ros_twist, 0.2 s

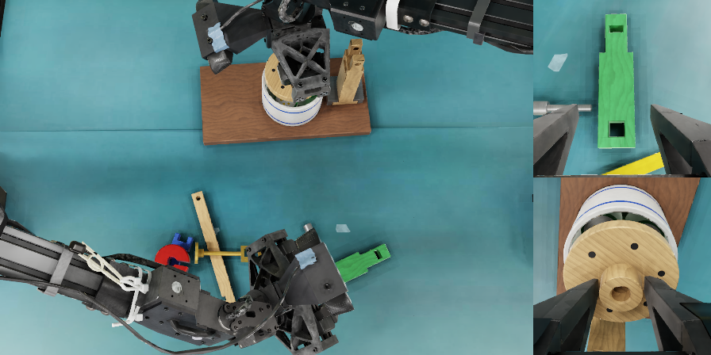R 199 -34 117, -1 -1 -100, 97 24 -1, 28. L -75 -74 55, 30 -64 -71, -91 -42 0, 49. Camera -157 4 837, 27 0 -96, 0 -100 0

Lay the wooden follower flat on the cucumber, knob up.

right_twist: {linear: {x: 0.002, y: 0.000, z: -0.027}, angular: {x: 0.01, y: -0.01, z: 0.01}}
right_gripper: {position: 0.000}
left_twist: {linear: {x: 0.000, y: 0.000, z: 0.000}, angular: {x: 0.00, y: 0.00, z: 0.00}}
left_gripper: {position: 0.050}
